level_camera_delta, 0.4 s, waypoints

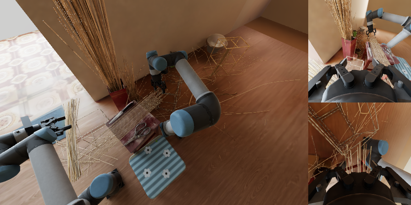R 44 741 561, 21 89 -40, 65 -43 -62, 85. L -497 623 254, 64 46 62, 75 -18 -64, 85. Camera 1075, 0 85 53, 100 0 0

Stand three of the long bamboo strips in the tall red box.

R492504510442521474457 L500500500
